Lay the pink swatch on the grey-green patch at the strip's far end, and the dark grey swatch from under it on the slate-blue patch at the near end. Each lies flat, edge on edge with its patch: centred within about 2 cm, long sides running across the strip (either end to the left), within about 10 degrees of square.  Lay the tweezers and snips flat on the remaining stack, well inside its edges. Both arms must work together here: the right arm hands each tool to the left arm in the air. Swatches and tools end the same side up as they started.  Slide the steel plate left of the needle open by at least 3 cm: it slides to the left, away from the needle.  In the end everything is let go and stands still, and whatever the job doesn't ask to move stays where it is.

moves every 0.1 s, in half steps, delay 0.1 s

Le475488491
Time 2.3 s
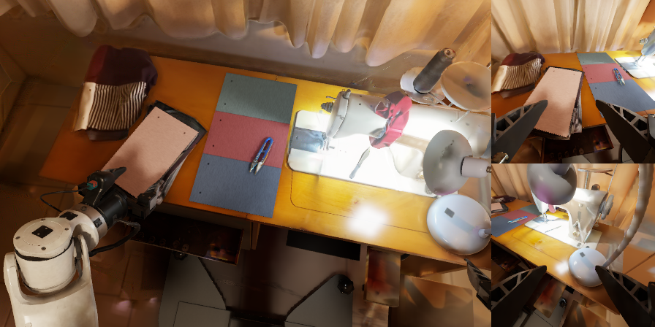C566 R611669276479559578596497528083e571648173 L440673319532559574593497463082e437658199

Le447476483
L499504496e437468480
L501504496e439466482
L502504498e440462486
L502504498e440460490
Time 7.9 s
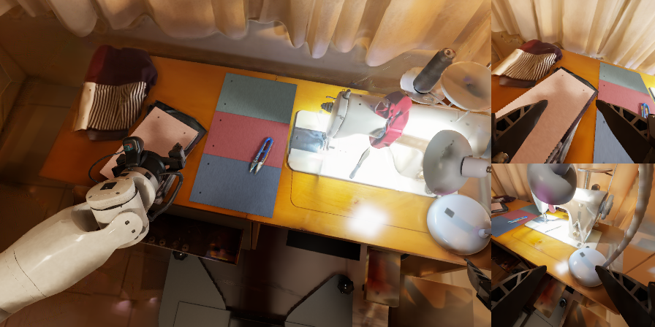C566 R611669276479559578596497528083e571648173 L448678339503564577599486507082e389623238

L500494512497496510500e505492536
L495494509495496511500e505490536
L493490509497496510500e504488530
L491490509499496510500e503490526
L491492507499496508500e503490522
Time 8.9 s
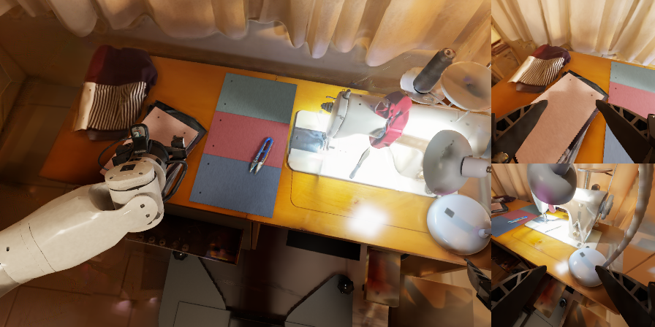C566 R611669276479559578596497528083e571648173 L445675342490567574599500514082e390619250

hold
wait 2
R490504501497502504500 L501502506500494500460
R478508503493502509500 L501504510498490498460
R471510506493502511500 L506506513497488496460
R470510504493502511500e506488487 L502504516500486498465
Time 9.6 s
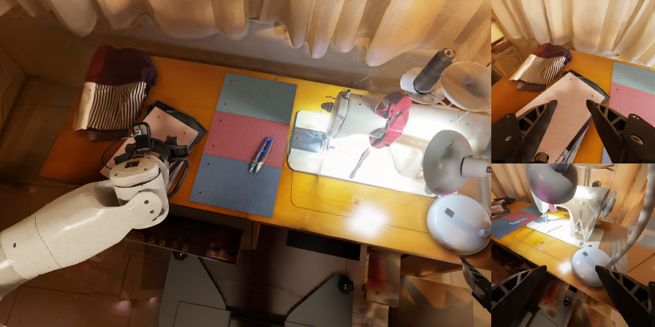C566 R609670277477560577596502527083e571648172 L446676343486568572598500518044e392622252

R470510504491502511500e508486487 L504504516500486498477
R470512502489500510500 L502504516498486498490
R471510506493500509500 L502506516498486498500
R480506505497500506500 L502502512500492500500
R480506505495502507500 L501502510500492500500
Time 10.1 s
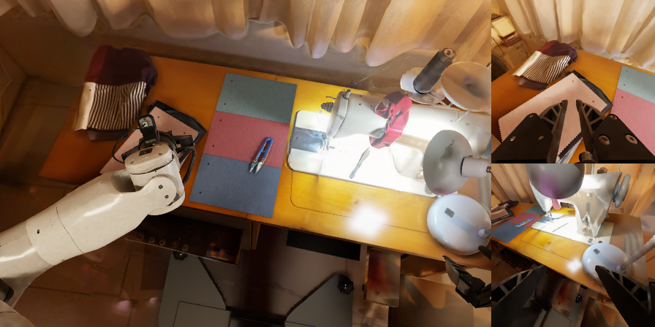C566 R602672278473563573596512525083e572647171 L446677346479569569595499530015e397628257

R476508505493504509500 L500504512498488498500
R471508506493502511500e506496497 L504506516498486498500
R471510506493502511500e508496497 L502504516500486498500
R470510504491500511500 L502504516500486498500e520504526
R476506503493500509500 L500504512500490500500e513498522
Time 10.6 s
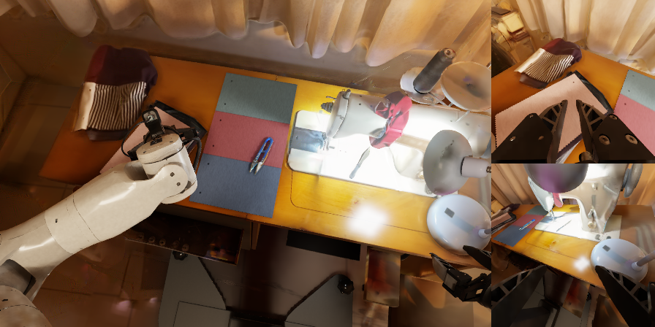C566 R596675279469565570595522521083e572646171 L447678349473570566592499540015e402631261

R476506505495502509500 L502504514498490500500
R473506506493502509500 L504506514498488498500
R469508506493502511500 L504504516500486498500
R471508508493502511500 L500504514498486498500
R471508508493502511500 L502504516498486498500
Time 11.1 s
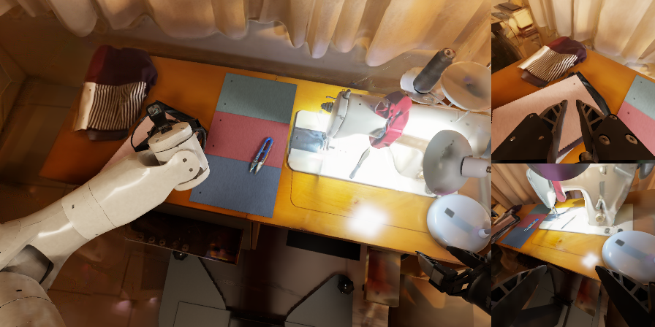C566 R590677280465567566593532518083e573647172 L447680352466571562587499549015e407632267

R476504505495500509500 L502504512500488498500e508472533
R476506505495502509500e506498499 L502502512500490500500
R473508506493502511500e528476486 L500504514498488500500
R468510504491500511500 L498502518500486500500
R470514500491500509500 L500500516500488500500
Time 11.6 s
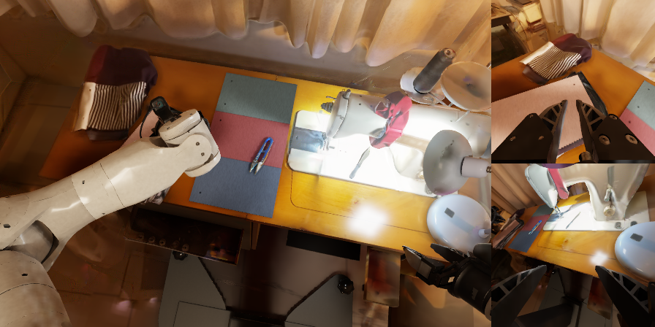C566 R584678282460566564590541514083e575646172 L448681355461573556581498559015e410625275

R470516500491502509500 L502504514498488500500
R474510501493502509500e535470491 L502502514500488500500
R474508503493500505500e536474497 L500502514500490500500
R475508507492500503500 L500502512498490500500
R471506510494500503500 L501502510498490498500
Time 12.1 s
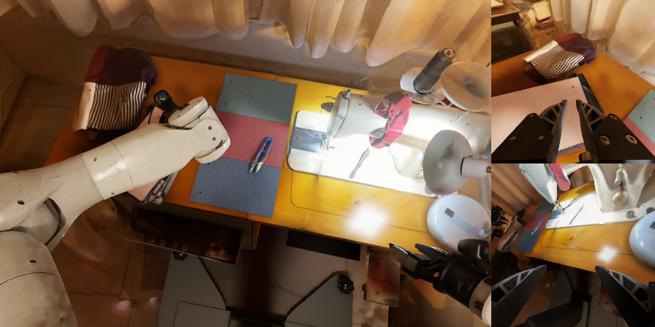C566 R577681283457567560587548509083e584638169 L449682358456574551575499566015e415619282

R472506514496500503500 L502500512500490500500
R470506514496500503500 L500504512500490500500
R470504514496500503500e526492513 L502502512500490500500
R469504512494500503500e526494513 L499504510500490498500
R477506507 L501502510500492500500
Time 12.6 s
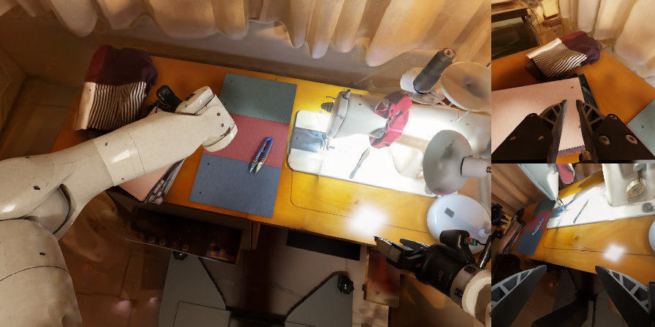C566 R571683286456569558586551505083e589638172 L449683361452575546569499573015e419616286

R480502513 L501502510500492500500e518480516
R478500519500500498500 L503502510500492500500e520476517
R475498522499500496500e523498521 L500500512500490500500
R475500522499500496500e529494522 L500502512498490500500
R476502519499498494500 L502502512500490498500
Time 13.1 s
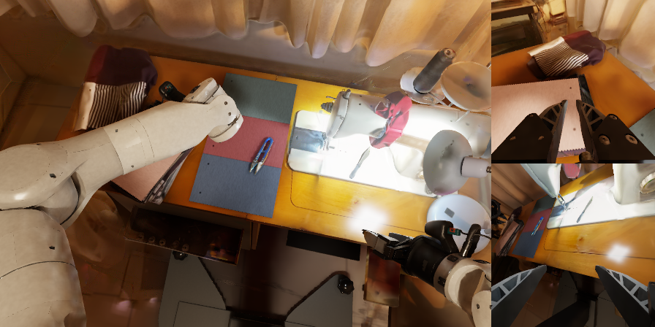C566 R566684290458571557587549503083e592639176 L449684363449575542563500578015e424612290

R474500520497500496500 L502502512500492498500e522478515
R473498522499500496500 L501504510500490498500e524474517
R476498519e535486524 L498496512500492502500
R478498517499498496500e550474526 L499500508
R482504515497498492500 L501504504
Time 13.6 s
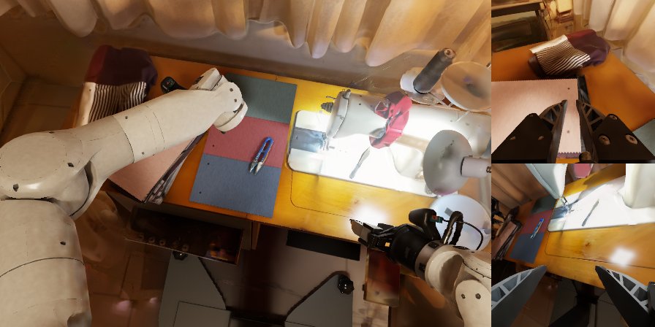C566 R561684295461573556589546502083e596641182 L450684365447576537557500582015e429609293

R475498522499500494500 L500508502500498500500e511480509
R475498524501500494500e529494538 L502510502e515476510
R475498524501498494500e540484543 L499500508502498502500
R478502519499498492500 L499502504
R477500521499500494500 L500506502500496500500
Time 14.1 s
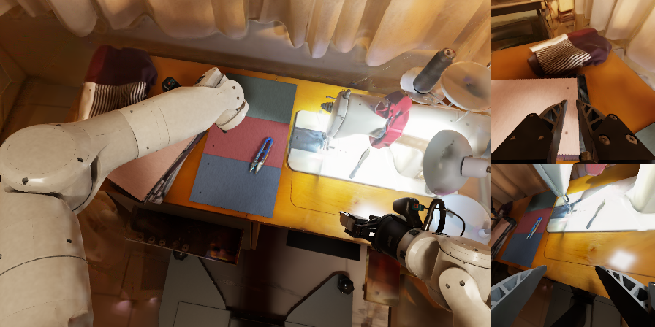C566 R556685300466576556592540502083e603639191 L450686365446576536556500583015e431606294

R481498521501500496500e528488541 L500508502e513484506
R481498521501500494500e534480546 L502504502e513478506
R484504518499498490500 L497494506
R479502521499498494500
R479500523499500494500
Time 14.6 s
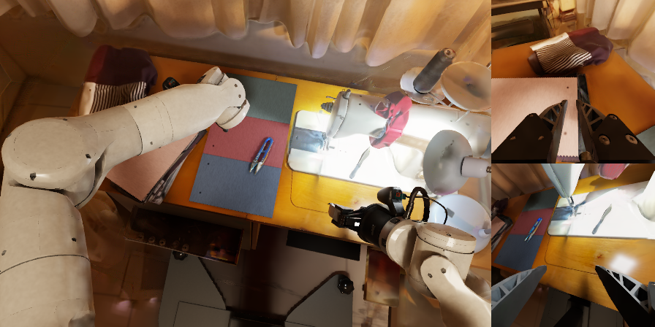C566 R551685305471578556594534502083e607639201 L450687366446576535555500584015e434604295

R477500523499500494500e504506548 Le507480505
R475498524499500494500e509502549 Le509476505
R483502522499500492500 L499496504
R483500520
R480500519499500496500
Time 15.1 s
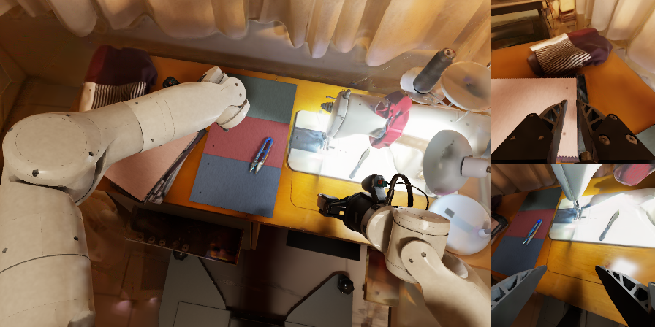C566 R546685310476580555596529501083e605643212 L450687366446576535555500584015e435602296

R481502521501500492500e491510542
R475500524501500494500e494508545 Le508480503
R481502523499500494500 Le508480503
R479500523499502494500 L500496502
R477502521499502494500
